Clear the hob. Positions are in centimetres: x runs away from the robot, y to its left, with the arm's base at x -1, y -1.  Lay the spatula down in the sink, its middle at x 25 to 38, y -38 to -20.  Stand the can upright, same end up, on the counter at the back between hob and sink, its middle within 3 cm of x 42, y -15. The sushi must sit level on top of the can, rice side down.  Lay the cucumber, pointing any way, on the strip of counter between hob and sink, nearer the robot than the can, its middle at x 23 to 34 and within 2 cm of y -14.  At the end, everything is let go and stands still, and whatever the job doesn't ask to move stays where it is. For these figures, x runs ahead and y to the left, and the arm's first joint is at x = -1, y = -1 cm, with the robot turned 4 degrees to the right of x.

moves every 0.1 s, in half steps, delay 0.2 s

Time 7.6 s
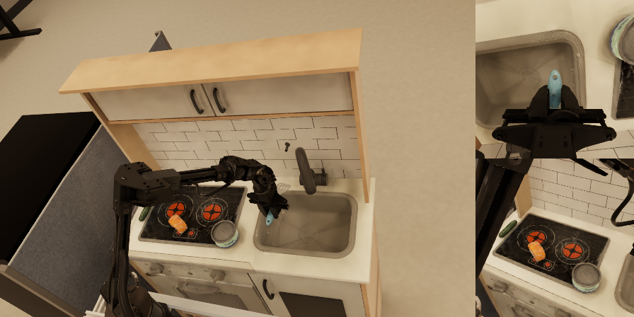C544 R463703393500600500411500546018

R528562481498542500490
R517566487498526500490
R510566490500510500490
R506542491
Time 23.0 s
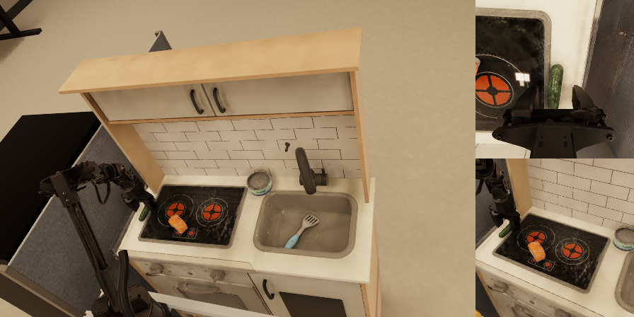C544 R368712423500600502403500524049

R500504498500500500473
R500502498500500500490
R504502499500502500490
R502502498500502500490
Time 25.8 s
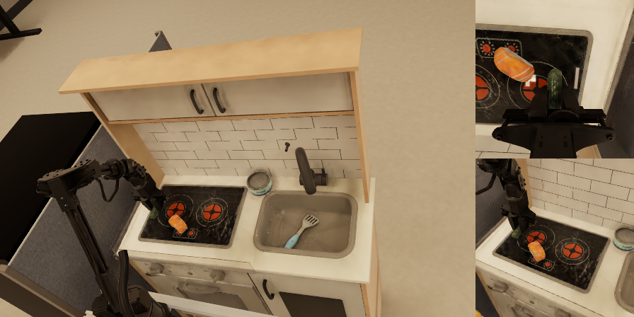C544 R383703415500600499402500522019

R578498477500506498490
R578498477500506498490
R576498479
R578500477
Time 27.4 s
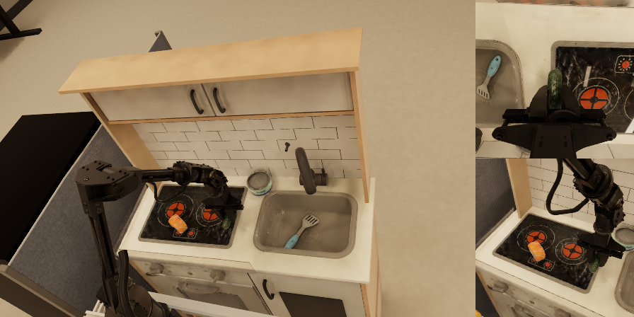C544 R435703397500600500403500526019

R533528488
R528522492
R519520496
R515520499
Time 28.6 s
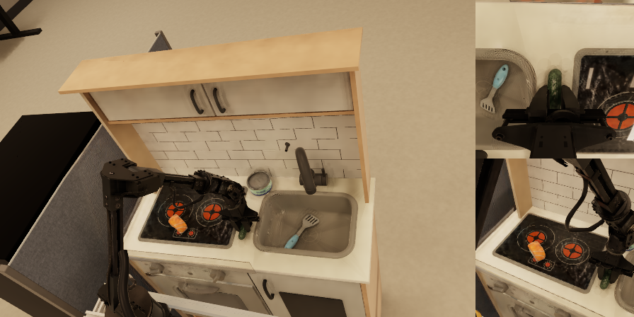C544 R441713394499600498404500526020

R506502501
R506502501
R506502501
R504500503
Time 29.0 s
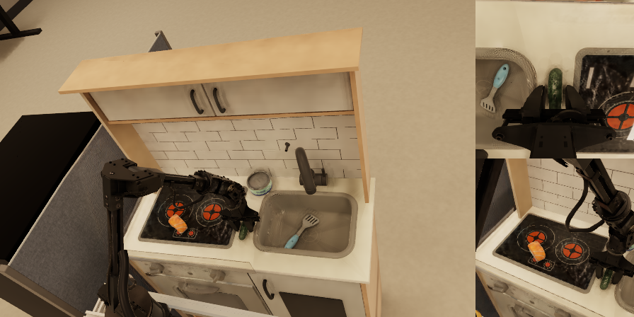C544 R441713394500600499404500526030

hold
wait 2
R494476501500498500500
R485454503
R463452509504482499526
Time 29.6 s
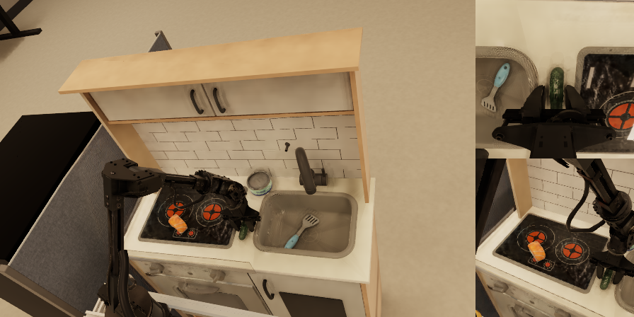C544 R442713394500600499403500526030

R444460515509466498526
R421474518510458500515
R416482522510458500500
R414484521510460502500
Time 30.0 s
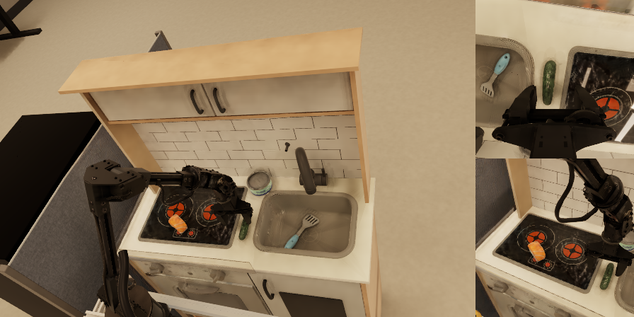C544 R437705395502600502401502513055

R414486519509458504500
R414488519509458504500
R415490517508460502500
R413490517507458504500
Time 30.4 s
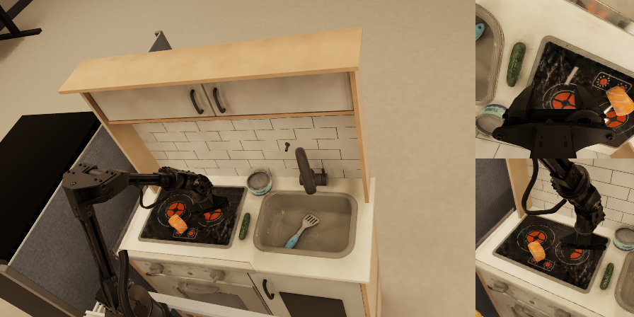C544 R425703398500600508401501488056

R415488517509458504500
R441492508505474503500
R448494506504478503500
R450496506503476505500
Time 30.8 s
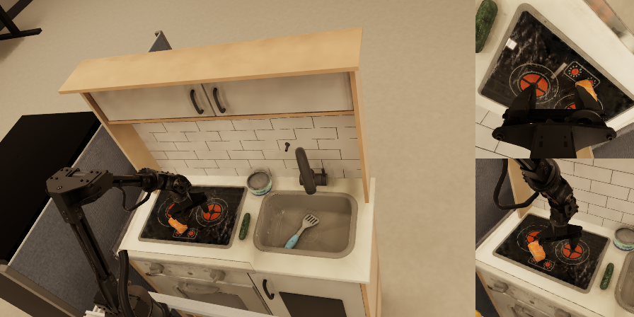C544 R410701402495599514408501461056

R448496506503476505500
R458498504502482502500
R463502501502484502500
R467504499503484505500
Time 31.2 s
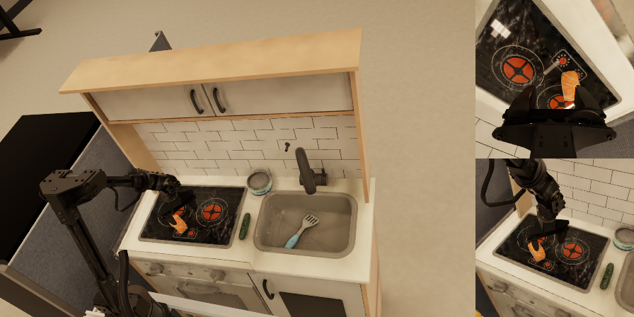C544 R402700404492598516414501449056

R472506498501486504500
R476508497499488504500
R476506499502490502500
R476508499502490502500
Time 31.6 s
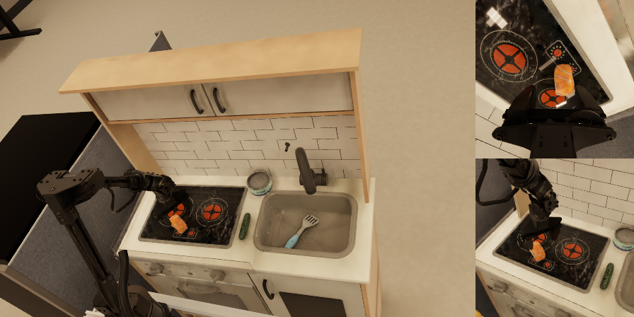C544 R398700404489598517420502441056

R476508497499488504500
R481508494497492504500
R487506493
R489504494
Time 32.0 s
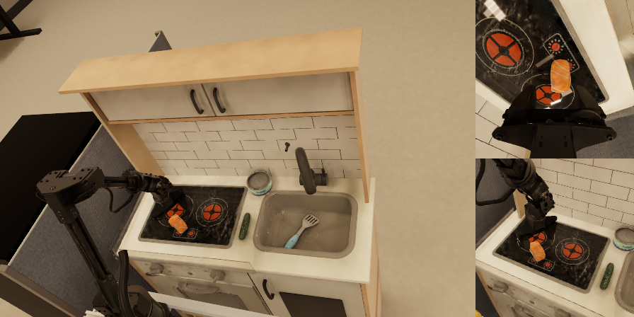C544 R396701405487597518424502436056

R491502496
R491502496
R493502496
R496502497
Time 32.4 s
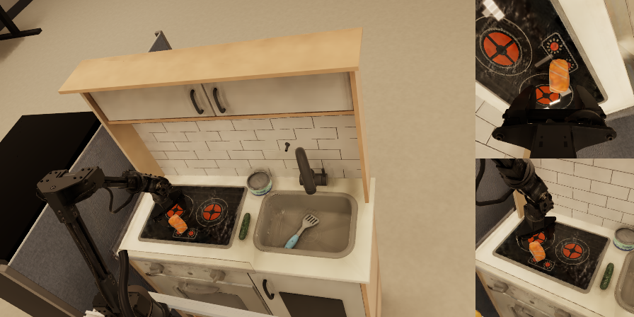C544 R395702405487597518424502435056

R496500497
hold
hold
hold
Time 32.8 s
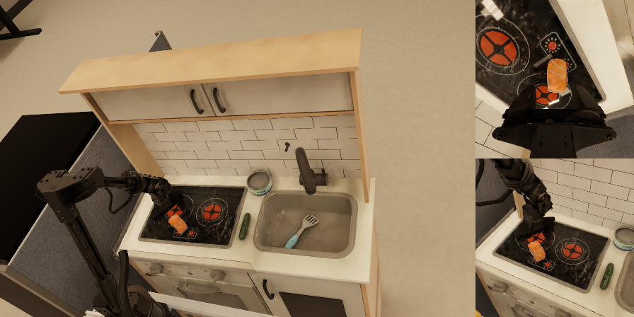C544 R394702405486598517424501435056

hold
R502522502
R501542504500498500500
R500550502
R502546502
R502526502
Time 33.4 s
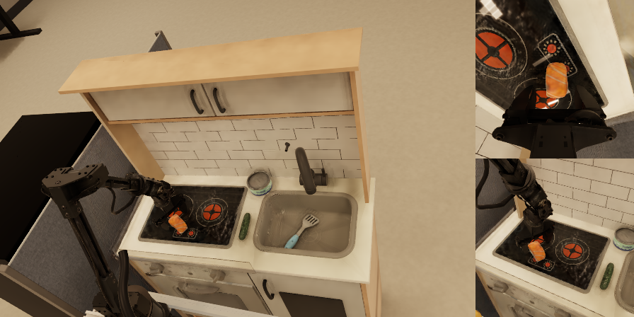C544 R394707405486597517425500434056

R502510502500500500463
R501500504502500498462
R501500504502500498475
R501500504502500498488
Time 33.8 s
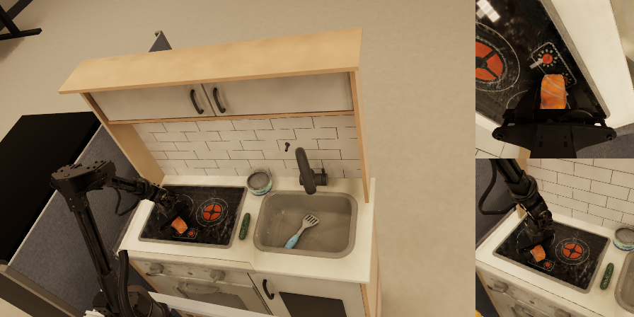C544 R394711404485598515425499434037

R501498506502500498488
R501498504502500500488
R502486502
R500472502
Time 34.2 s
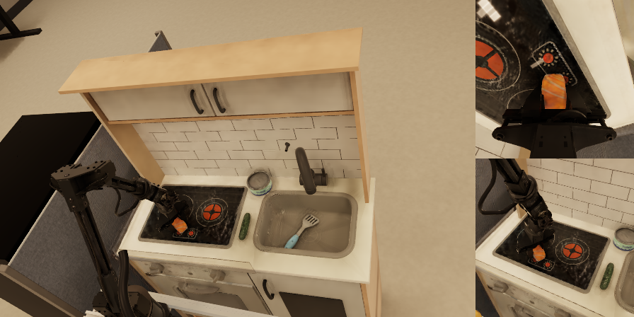C544 R394711404485598516425499434031

R502462502
R502454502
R502468500
R502484500
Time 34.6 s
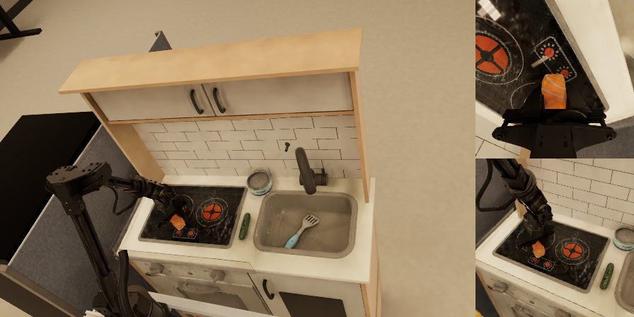C544 R394707404485598516425500434031

R502496500
hold
R502496498
hold
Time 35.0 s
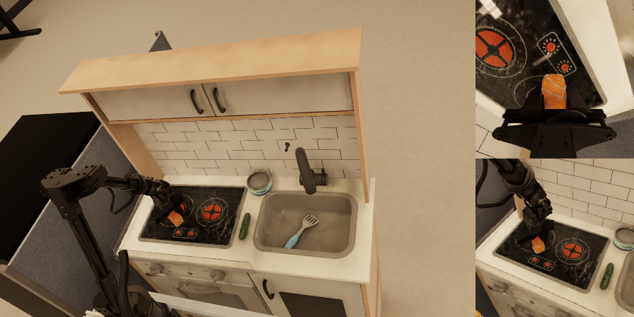C544 R394705405485597517425500434031

hold
hold
hold
R521494506500514500490
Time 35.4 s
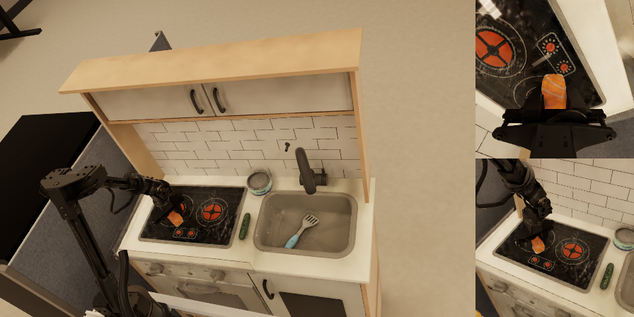C544 R394704405485597517425500434031

R542490513500528500490
R561490521500536498490
R572492525502538498490
R574494525502538500490
R577498522500538500490
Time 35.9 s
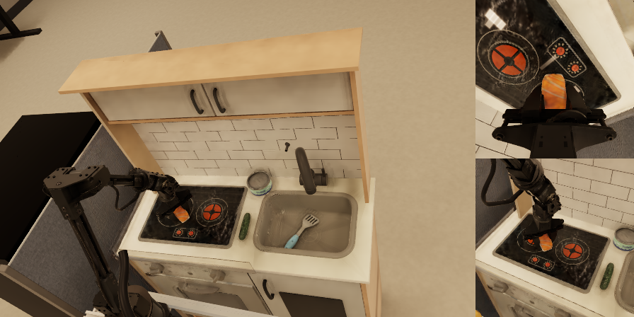C544 R401702408489598519415500448031

R578500520500538500490
R578500520500538500490
R576500520500538500490
R576500520500538500490
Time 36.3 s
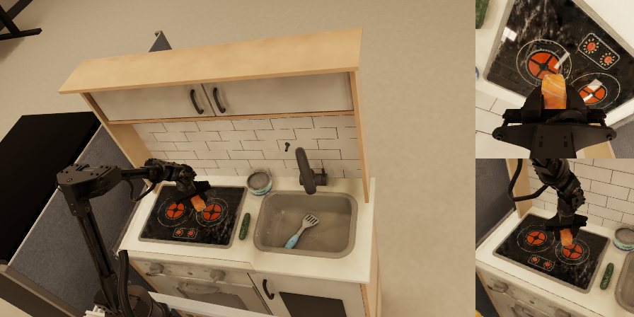C544 R414701413494597522404501471031

R576500520500538500490
R576502520498536500490
R576502520498536500490
R574502519500536500490
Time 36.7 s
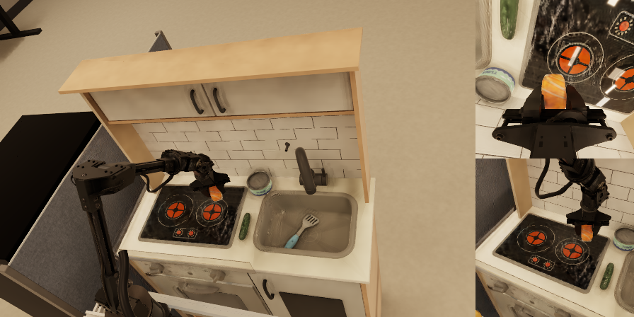C544 R427700417500597523400501496031

R574502517500536500490
R572502515500534500490
R549506508500522502490
R542508506500520500490
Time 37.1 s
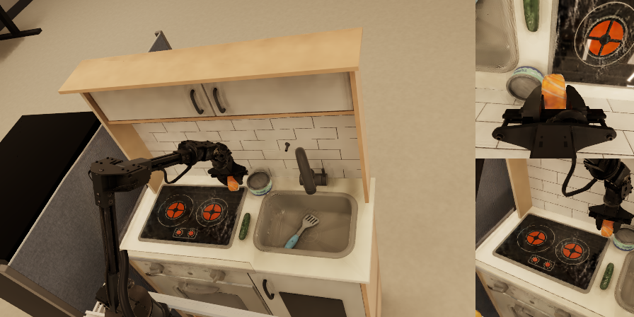C544 R440699422505597522402501521031

R539510508498522500490
R537510510500518500490
R534510505500514502490
R522510501500510502490
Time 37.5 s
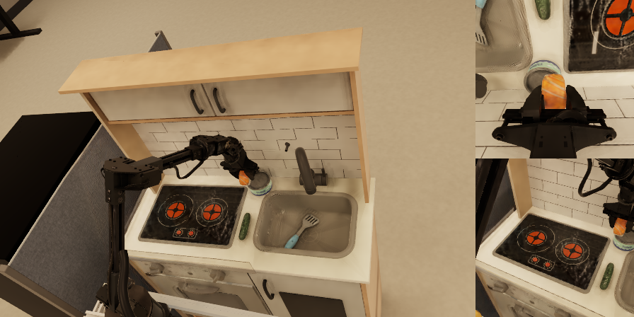C544 R448699425508597522406501534031

R516514499500506500490
R512516500
R512518500500504500490
R512520500
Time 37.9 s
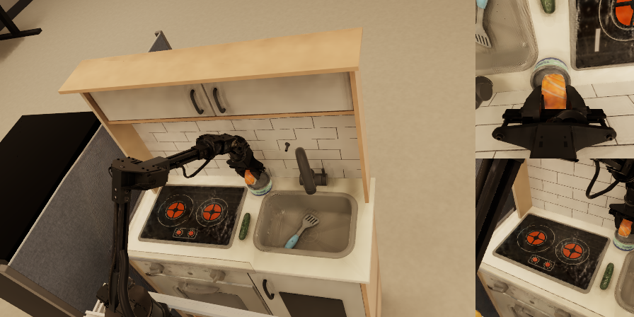C544 R451700425509597521408500539031

R514518501500504500490
R512516500
R510512500500504500516
R508506500500504498516
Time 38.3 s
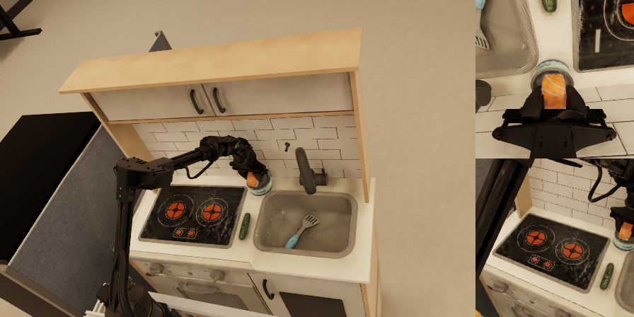C544 R452703425508598520408499540031

R508504500500502498512
R504504499
R504504499
R504504499
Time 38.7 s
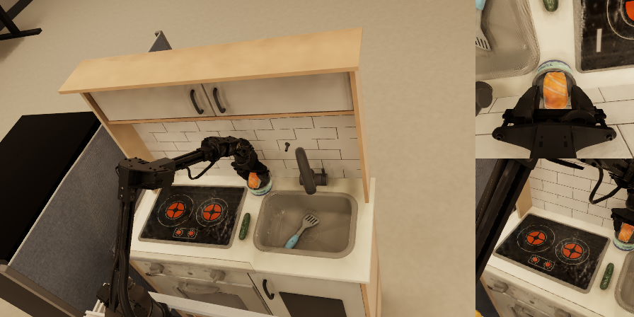C544 R452704425509598519409500541046

R502504500
hold
hold
hold
hold
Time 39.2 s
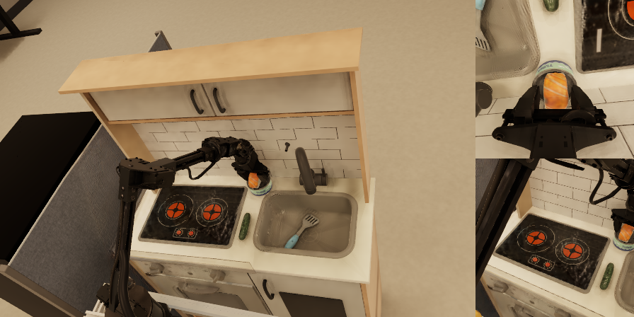C544 R453704425509598519409500542046

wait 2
R500476498
R500452498
R495432485502500500511
R493418472502500498511
R491430463502500498506
R489450463
R493474476
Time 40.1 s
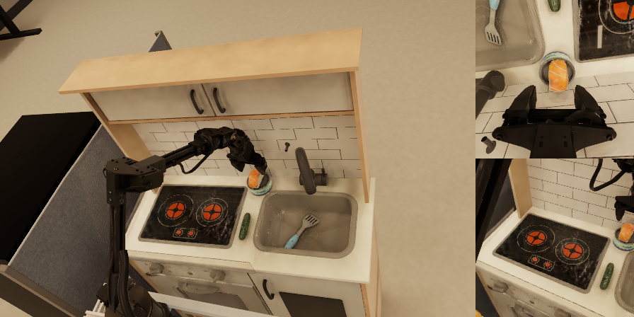C544 R453692423510597521409500542055

R496488489
R495498495
R493500494
R495500495
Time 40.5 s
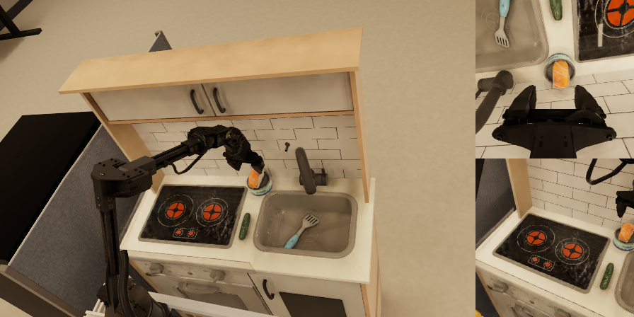C544 R453687420511597522410501543056

R496500497
hold
hold
hold
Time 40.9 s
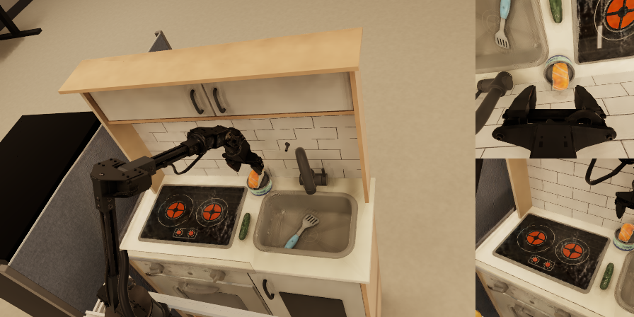C544 R452688419511597521409501543056

hold
hold
hold
hold
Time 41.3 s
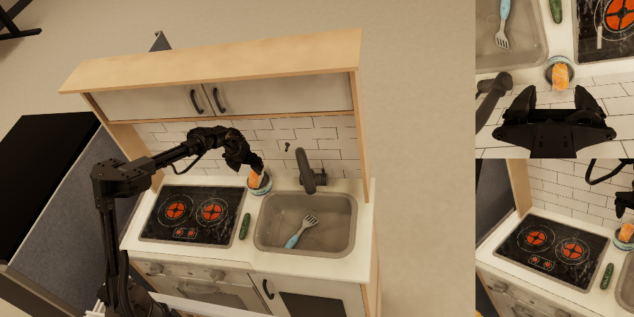C544 R452688419511597521409501542056

hold
hold
hold
hold
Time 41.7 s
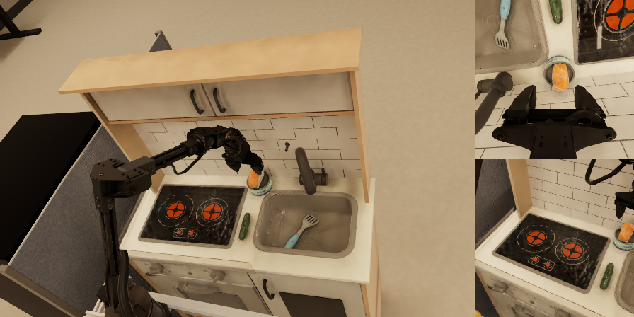C544 R452688419511597521409501542056

hold
hold
hold
hold
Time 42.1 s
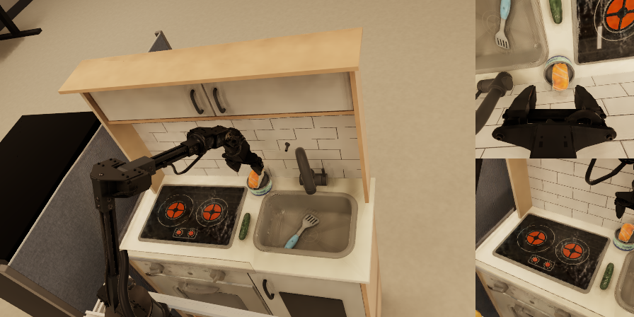C544 R452688419511597521409501542056

done
